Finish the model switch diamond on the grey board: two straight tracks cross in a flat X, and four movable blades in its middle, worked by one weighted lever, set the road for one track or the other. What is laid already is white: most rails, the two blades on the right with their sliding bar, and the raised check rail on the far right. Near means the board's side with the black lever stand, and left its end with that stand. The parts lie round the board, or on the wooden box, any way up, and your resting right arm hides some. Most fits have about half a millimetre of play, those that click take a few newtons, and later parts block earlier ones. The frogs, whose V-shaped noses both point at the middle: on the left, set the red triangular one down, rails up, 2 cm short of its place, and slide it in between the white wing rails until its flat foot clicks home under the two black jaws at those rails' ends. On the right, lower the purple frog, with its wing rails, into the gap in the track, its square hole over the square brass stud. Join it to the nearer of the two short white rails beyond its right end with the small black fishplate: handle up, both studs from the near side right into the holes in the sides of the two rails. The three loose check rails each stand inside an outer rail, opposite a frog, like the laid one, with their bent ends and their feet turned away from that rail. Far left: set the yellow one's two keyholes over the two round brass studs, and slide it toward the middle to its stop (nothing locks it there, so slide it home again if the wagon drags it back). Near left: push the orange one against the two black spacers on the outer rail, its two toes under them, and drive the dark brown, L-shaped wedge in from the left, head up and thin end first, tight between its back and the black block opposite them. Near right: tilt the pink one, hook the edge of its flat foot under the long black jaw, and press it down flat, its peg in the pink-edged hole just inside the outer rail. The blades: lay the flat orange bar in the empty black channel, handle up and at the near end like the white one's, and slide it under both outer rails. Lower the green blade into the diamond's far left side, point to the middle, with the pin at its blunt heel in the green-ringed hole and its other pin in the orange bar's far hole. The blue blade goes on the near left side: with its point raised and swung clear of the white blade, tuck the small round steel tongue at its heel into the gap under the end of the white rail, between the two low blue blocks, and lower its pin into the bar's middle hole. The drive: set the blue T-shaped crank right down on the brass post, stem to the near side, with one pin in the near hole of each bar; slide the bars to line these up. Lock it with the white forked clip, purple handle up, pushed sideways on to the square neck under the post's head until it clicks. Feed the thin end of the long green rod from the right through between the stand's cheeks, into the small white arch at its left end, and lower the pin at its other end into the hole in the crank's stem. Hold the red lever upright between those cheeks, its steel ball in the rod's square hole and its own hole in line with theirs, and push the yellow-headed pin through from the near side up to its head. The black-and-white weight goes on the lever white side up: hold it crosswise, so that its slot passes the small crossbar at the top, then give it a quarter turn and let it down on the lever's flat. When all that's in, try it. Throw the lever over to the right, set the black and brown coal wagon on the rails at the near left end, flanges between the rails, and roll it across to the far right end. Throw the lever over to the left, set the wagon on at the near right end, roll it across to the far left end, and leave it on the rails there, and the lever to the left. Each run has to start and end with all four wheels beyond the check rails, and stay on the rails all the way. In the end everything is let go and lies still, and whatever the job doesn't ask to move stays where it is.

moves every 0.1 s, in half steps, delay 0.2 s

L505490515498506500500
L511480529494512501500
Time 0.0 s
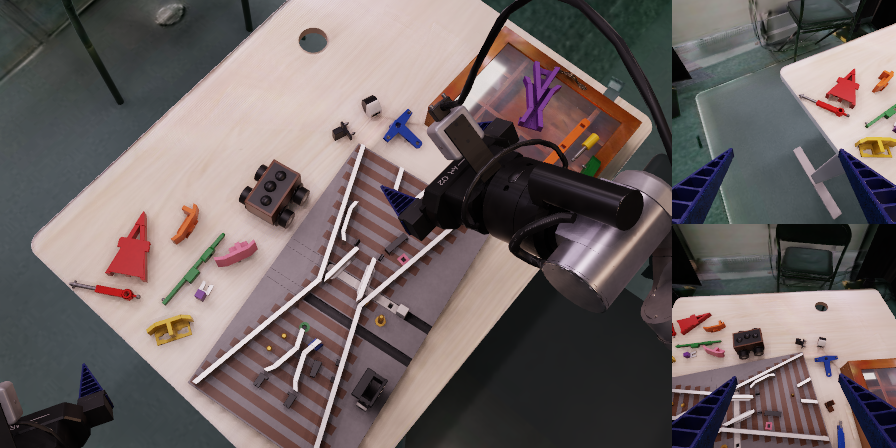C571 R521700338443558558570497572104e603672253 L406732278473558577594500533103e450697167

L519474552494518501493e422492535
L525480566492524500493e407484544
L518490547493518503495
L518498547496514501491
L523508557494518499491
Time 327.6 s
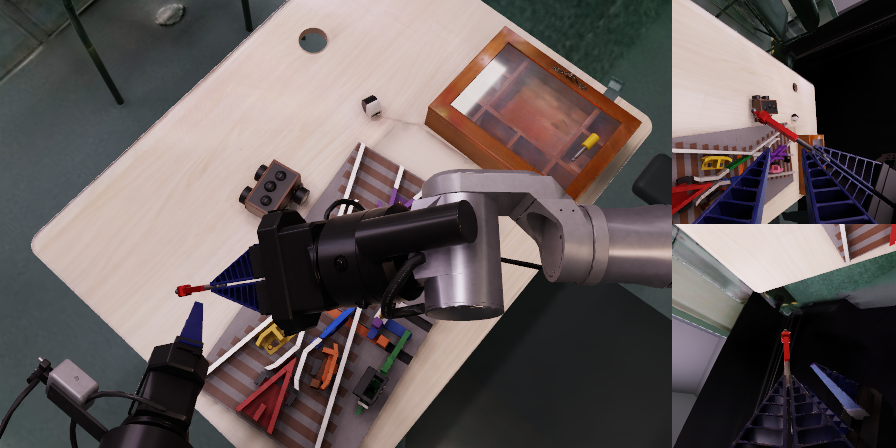C571 R465691297421560510517537409005e590649285 L460692292504548588533416544032e405672190

R500498510532502514495 L499482529491480469500e515500541
R501498506528502513495 L498488526491482475500
R501500504522502509495 L499494522494486482500
R499500504519500507495 L499498520495488485500
R500500502511500505495 L501502513496492489500
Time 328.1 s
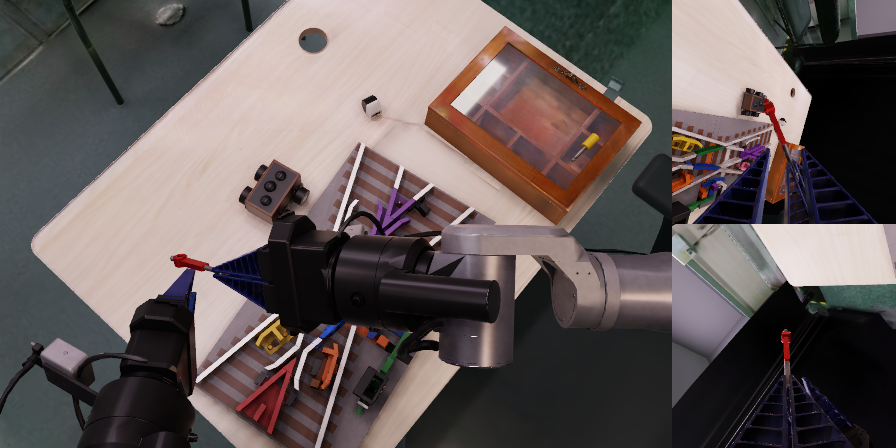C571 R465690301416547526511562423005e594658278 L459689299502554584505416554032e409673198

R501500504519502507495 L501500506
R500500510530504511495
R500506508528504511495
R502510511525504508495
R502508509519504507495
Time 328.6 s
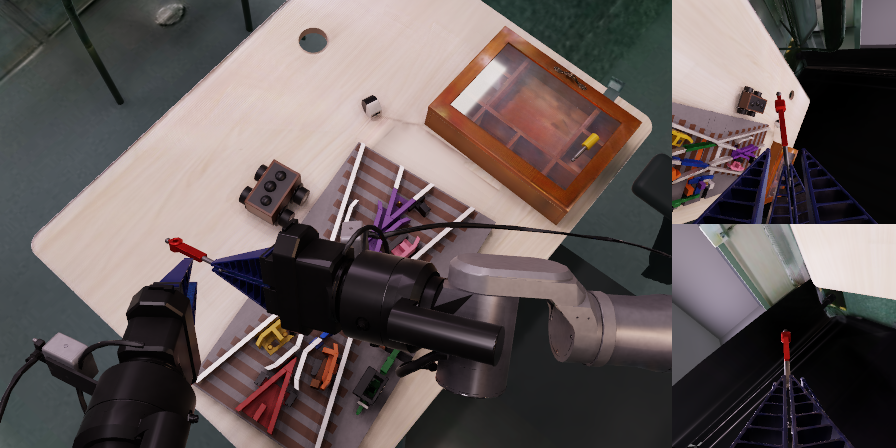C571 R465690303413534537504579438005e595667270 L459689301501555583499417555032e410674200

R501506502507502504495
hold
hold
hold
L503504507500500500485
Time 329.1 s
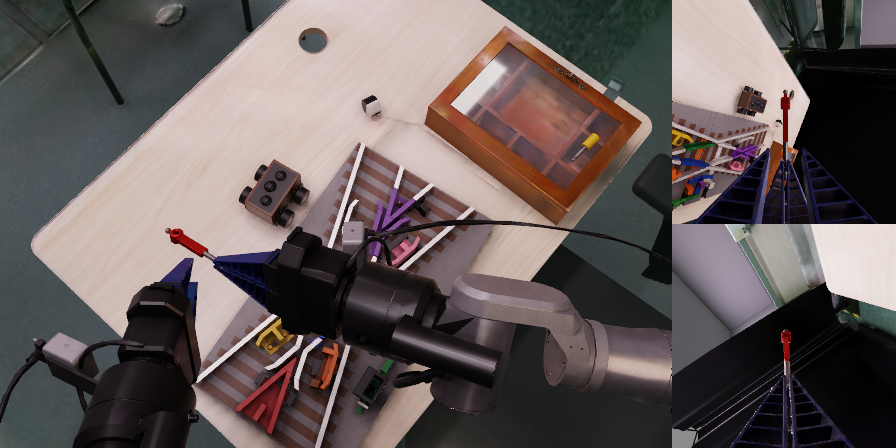C571 R465691304413528540501583445005e594673264 L459689301501555583498417555032e410674201

L501508513500500500485
L502510517500502500491
L501510513
L502510511
L503512513
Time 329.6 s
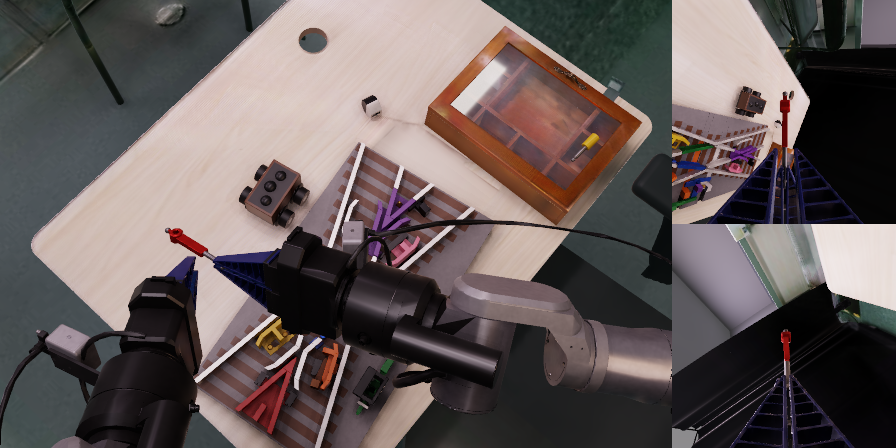C571 R465691304413528540501583445005e594673264 L459691303502555583498417555018e411674202

L503512515
L503508513
L501508513
L501508513
L501510513
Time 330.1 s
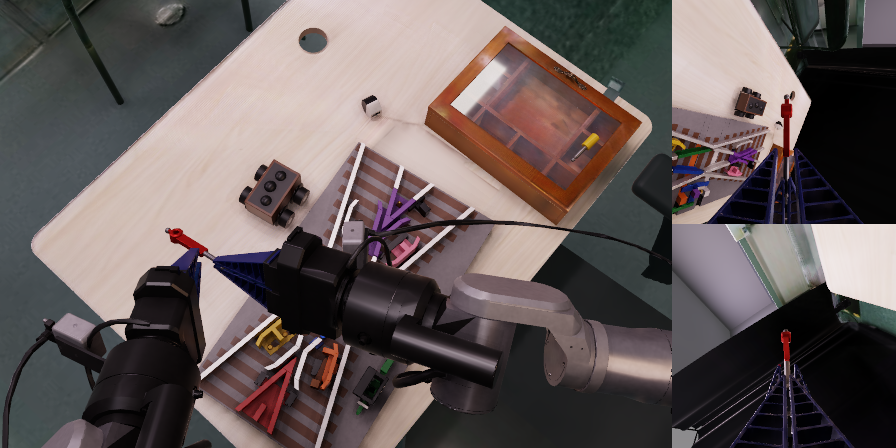C571 R465691304413528540501583445005e594673264 L460693307502555583498417556018e412675203

L501508513
L501508513
L501508513
L502506509
L501502502500500502481
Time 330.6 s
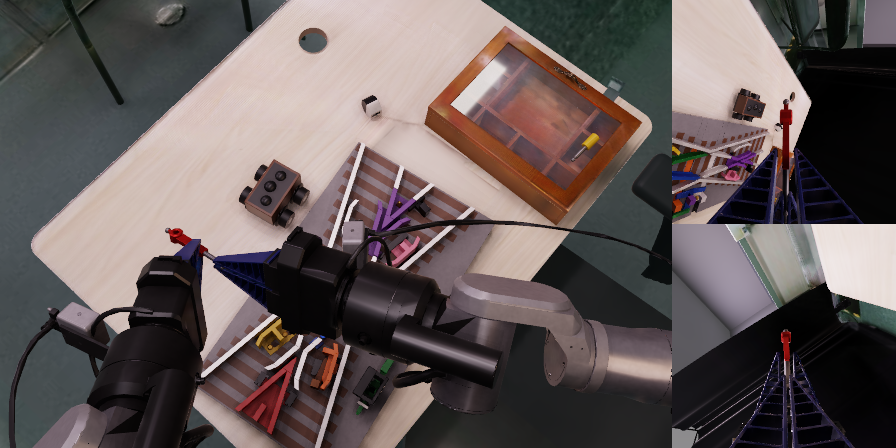C571 R465691304413528540501583445005e594673264 L459695310502556583498417556018e413675204

L502500500500500502481
L500500500500500502493
L502500500500500500494
L502500499500500500494
L500500498500500500494
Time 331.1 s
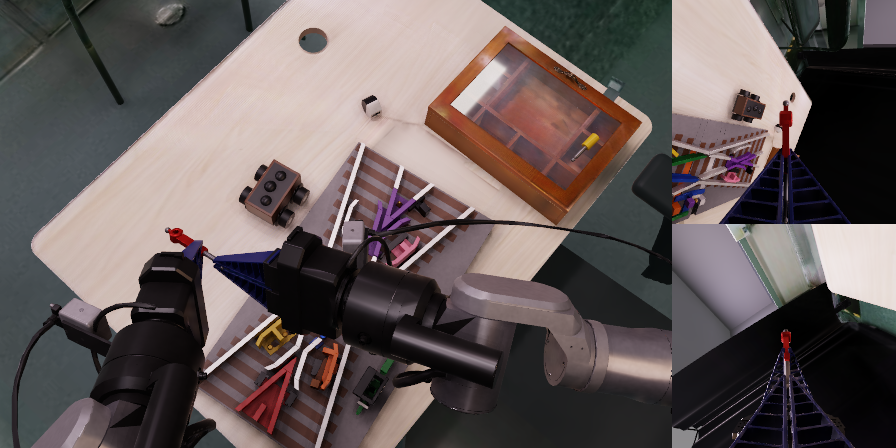C571 R465691304413528540501583445005e594673264 L460695310501556583499417556006e414675205

L500502500
hold
hold
hold
R500500500500500500514
R500500500500500500509
R500500500500500500505
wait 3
R518494492
R537488482
R553482476
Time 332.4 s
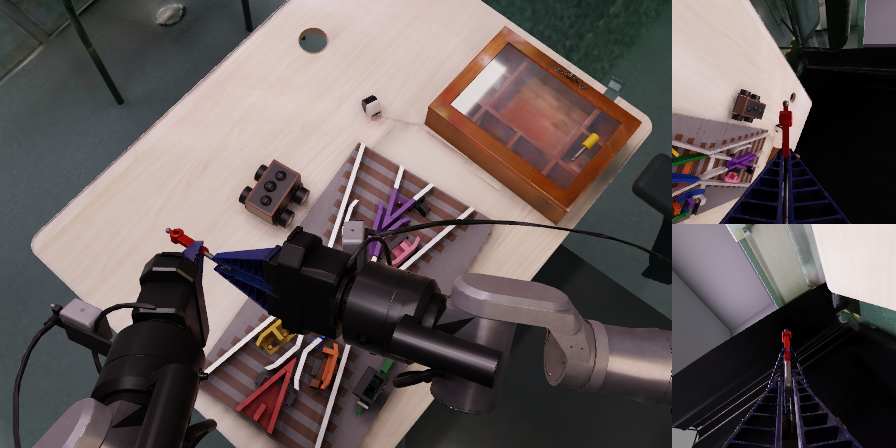C571 R466691303413528540501583445013e597671263 L460696310502556583499417556006e414675205

R560478471
R551482475
R536486515499508498500
R528488554495516495500
R527486568495520495500
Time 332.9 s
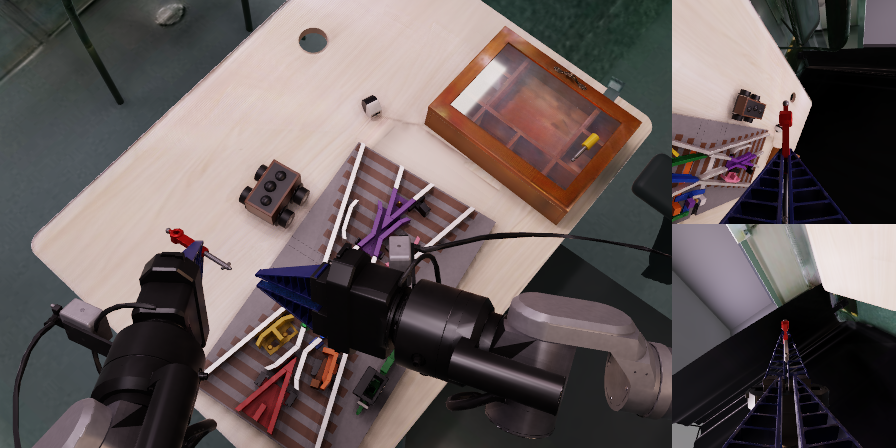C571 R479687299414529542501583444013e606665257 L460696310502556583499417556006e414675205

R523486569497520497500 L510494494499498494494
R522490571495522497500 L517488490497496487494
R521490575495522497500 L520484486495496485494
R511490548498514500500 L510488492498498489494
R516492547496514499500 L515492489499496487494
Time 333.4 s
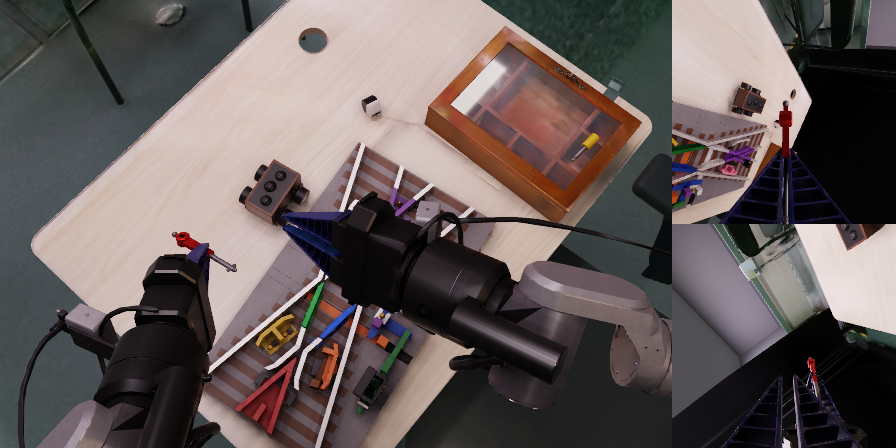C571 R485685317425536555493580440013e606664260 L462694309504557582491419557006e415676205

R525496559494520499500 L522492485494494480494
R530492571496522499500e484514508 L529490482495494478494
R518494545496514501500 L517492490497496485494
R522492544496516501505 L520498486495496485494
R532494555496520501505 L527496482494494480494
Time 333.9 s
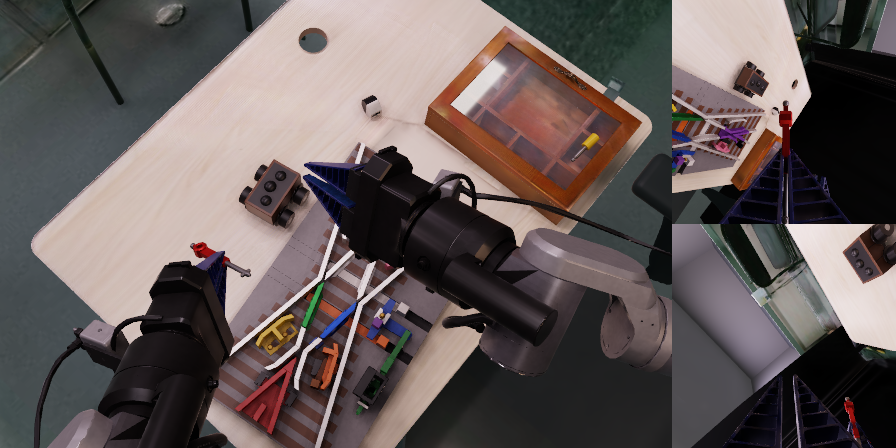C571 R491685330434539564485577438013e603665262 L468693305510559580477423559006e418678205

R538494565496522501500 L536496478493494478494
R524496545496516501500 L522496485495496486494
R525492541496516501500 L523500483495496486494
R535490550493518503500 L532502479494494482494
R545486560495522503500 L539504474493492478494
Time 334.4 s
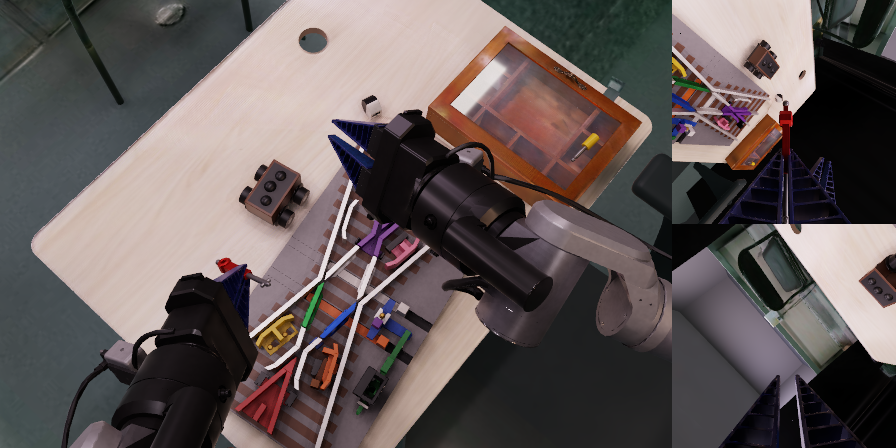C571 R500684344446542573474574438017e601666264 L475692301516561578460432562006e422682204

R531490542498516501500 L525502483495496486494
R530490538497516503507 L527508480495496486494e510508494
R540488547495520505507 L535510475494494482494
R551486555493522504505 L544512471492494480494
R532488536495514503500 L527508482495496486494
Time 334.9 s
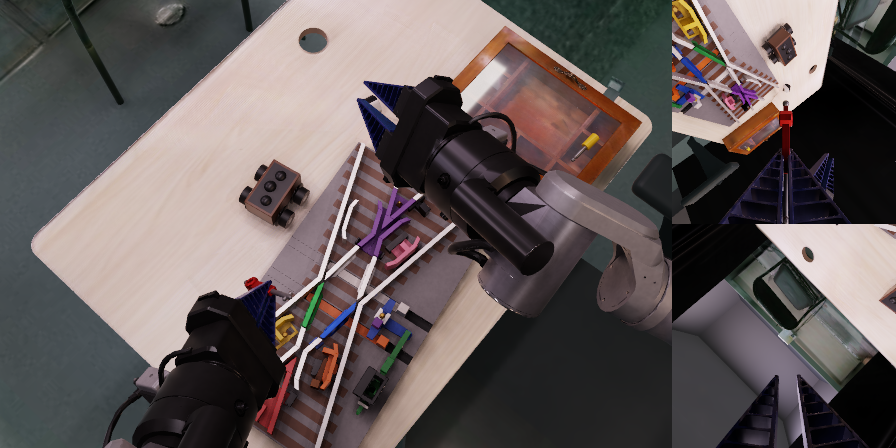C571 R509682354457544579463571440023e599666266 L483693296521562576448442562006e426685202

R536488537497516503500e491506504 L529512480493496486494
R545490544494520507500e488508505 L534518477492494482494
R554488550494524507500 L544522471491494479494e512512484
R535490533497516503500 L527514480493496486494e497502493
R536490531497514505505 L527518482495498488494
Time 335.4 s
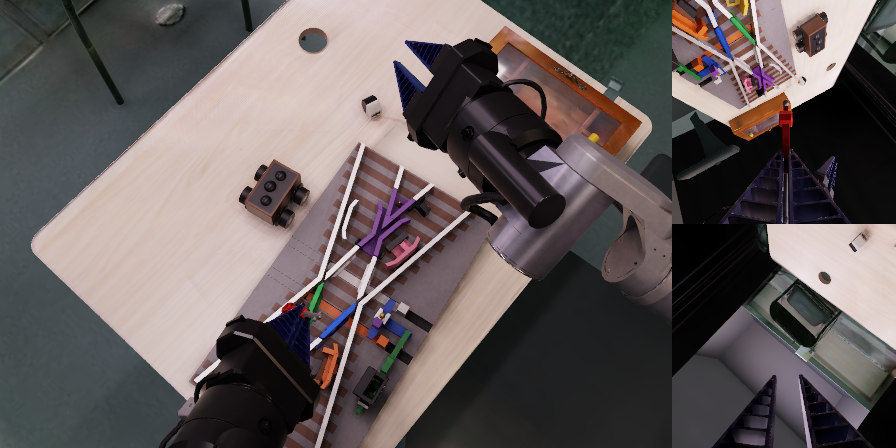C571 R521680366470547583450566444025e598665268 L492698290528563572435457562006e433690198

R548490538494520507505 L534526479492494482494
R561490545492524508500 L544534471489492479494
R535490527497514505500 L525522481493496488494e501504488
R537492525497516505500 L525528483493496486494e493502486
R550494530494522507500 L527538482492494482494
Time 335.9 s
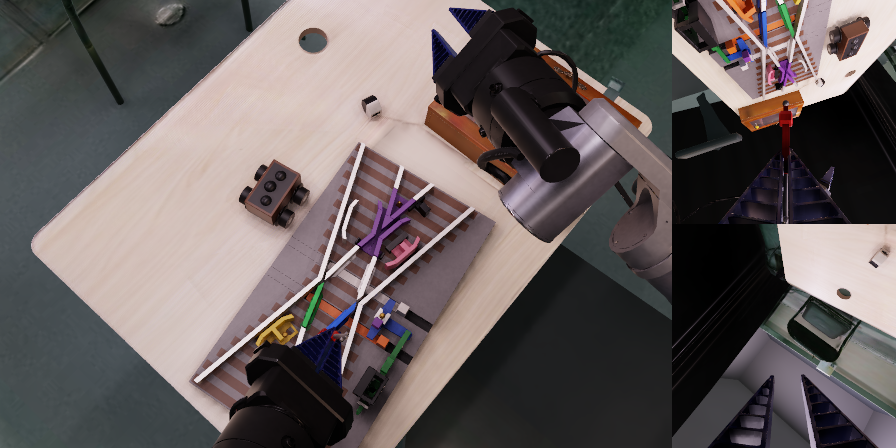C571 R532679374480550584439561449029e596665271 L500703285533564570427470562006e436693192

R559492537494524509500 L535548473488494481494
R560494535494524509508 L532554477486492480494
R562496531491524510508 L532562477487492478494
R555496528493522511500 L525562479488492481494e499504469
R552496525493522511500 L521564482491494486494e493500478
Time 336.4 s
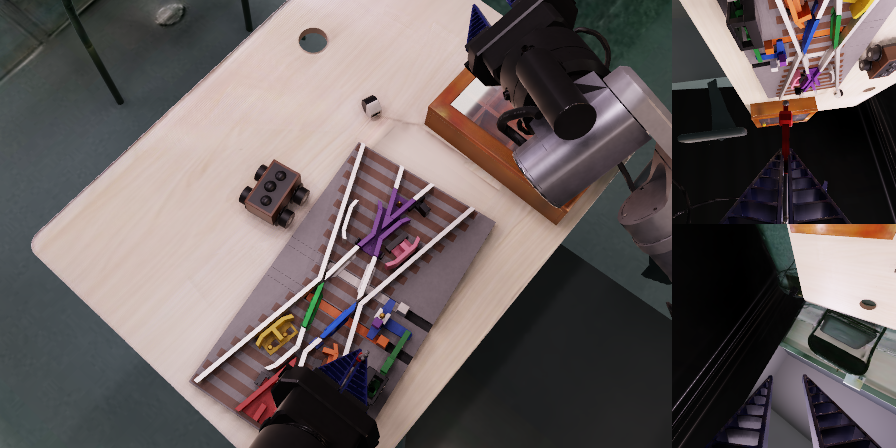C571 R546678381493555584426553459036e595664273 L508714280540563567419490558006e438695185

R552498523494522509500 L515570487494498492494
R555500521494522509500 L516576485493498494494
R534500514496514507500 L509550490
R542502514496518509505 L503520495
R558506516493526513505
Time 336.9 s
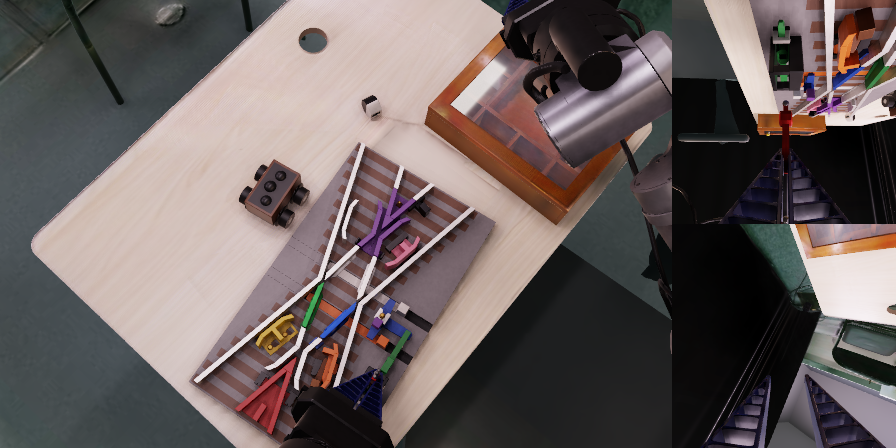C571 R559679386504559581416545471036e593662275 L512730277543563564417501556006e439696179

R549506512493520511500
R547508509493522513505 Le487496509
R559514510490530516505 Le486496509
R541508508494520509500
R538512503493518511500
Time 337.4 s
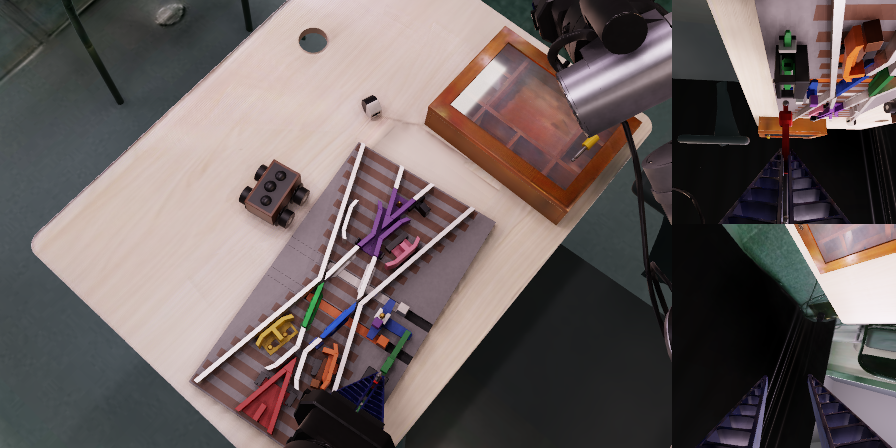C571 R573681389514565574407534488044e591661278 L512730277543563564417501555006e439696179

R549522499490528516500
R557530495487534520500
R551532494487532520500
R548534489490532518500
R543538483488532518500
